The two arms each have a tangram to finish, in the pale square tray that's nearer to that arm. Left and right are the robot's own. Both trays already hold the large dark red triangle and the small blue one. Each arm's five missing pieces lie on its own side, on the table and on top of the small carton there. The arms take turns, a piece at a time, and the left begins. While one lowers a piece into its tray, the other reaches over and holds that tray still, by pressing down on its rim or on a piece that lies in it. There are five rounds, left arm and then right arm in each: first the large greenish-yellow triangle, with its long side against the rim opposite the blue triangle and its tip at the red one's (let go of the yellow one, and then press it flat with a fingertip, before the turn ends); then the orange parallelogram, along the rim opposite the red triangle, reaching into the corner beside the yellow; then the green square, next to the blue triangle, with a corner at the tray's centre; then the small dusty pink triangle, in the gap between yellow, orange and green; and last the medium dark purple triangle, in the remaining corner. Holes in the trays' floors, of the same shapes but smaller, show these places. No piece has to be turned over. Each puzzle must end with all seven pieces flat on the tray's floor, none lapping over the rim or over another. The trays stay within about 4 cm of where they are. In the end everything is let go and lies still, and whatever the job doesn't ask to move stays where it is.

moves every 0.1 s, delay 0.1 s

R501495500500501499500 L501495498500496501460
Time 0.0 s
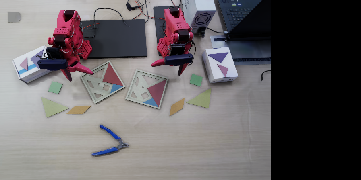C570 R444650314499589454408517535115 L539650321508591459598500520115

R502489499500502498500 L502489496500495502460
R504487494498504496500 L504487493500491503465
R506487490496505494500 L504490492502488504485
R509489488495506492500 L504493491502487505495
R510491488495507491500 L505494491502486505500
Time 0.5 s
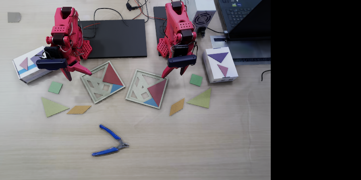C570 R445646311502588453413524542115 L541647318509593465592506540071

R510493488496508491500 L505495491503485505500
R511494488496508490500 L505495490503486505500
R512494488496508490500 L506496491502486504500
R512495489497508490500 L506497491502485504500
R513496489497507489500 L506498491503485504500
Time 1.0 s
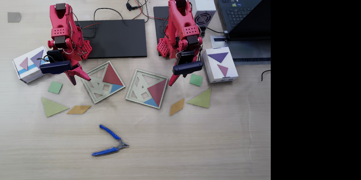C570 R450644306508585449424539553115 L544646315509596474576510564071

R514497490498507489500 L506498491503485504500
R514497491498507489500 L507498492503485504500
R514496491498507489500 L506499494504485504500
R515497491499507489500 L506499493504485503500
R515497491499507489500 L507499492504485503500
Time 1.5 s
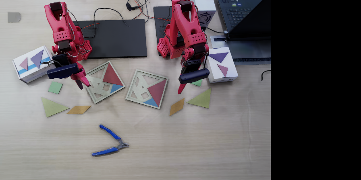C570 R456644302515582446442552562115 L547646311508598484551510585071

R516498492499507489500 L507499493504485503500
R516498492499506488500 L507500493503485503500
R516498493500506489500 L508500493503485502500
R517498493500506488500 L508500493504485502500
R518498493500506488500 L508500493504485502500
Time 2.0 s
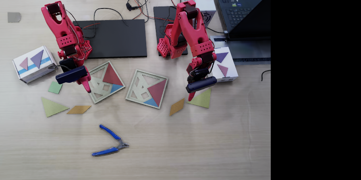C570 R462644299523579444462561570115 L552646308506600494521505598071

R518498494501506488500 L508501493503485502500
R518498495501506488500 L508501493504485502500
R518498495501506488500 L508501494504485502500
R518499496502506488500 L509501493503485501500
R519499496502505488500 L508502494504485502500
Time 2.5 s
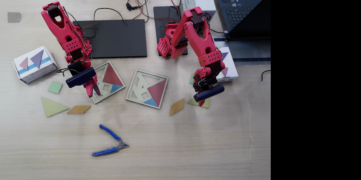C570 R470645296532576443484563576115 L556648305502600502489498599071

R518498497502505489500 L509503494504485501500
R517499498503505490500 L509503494504485501500
R516498498502504491500 L509504495504486501500
R514498498501503491500 L508505495504487501500
R512498498501502493500 L507506495502490500500
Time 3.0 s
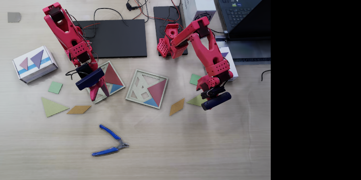C570 R478646295540573444503560580115 L562651302497599512457488589071

R510498499501501495500 L506506494500494500500
R508497499500501496500 L504505495500497500500
R506498499500501497500 L502505498
R505498499 L500505500
R505497499499500497500 L499506501501501500500
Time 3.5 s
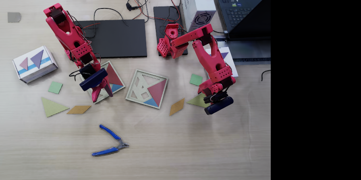C570 R479646295541573445507558581115 L564654301497599511450488586070

R505497499499500497500 L498507503
R504498500 L498505502
R504498500 L498502501
R504498500 L498502501
R503498499
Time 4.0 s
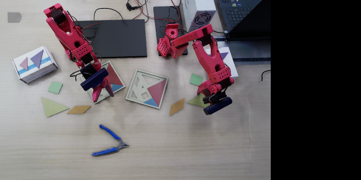C570 R480646295542572445509558581115 L563656301496599512449488585070

R502498499
L499501500
L499501501
L498501501
L499501500
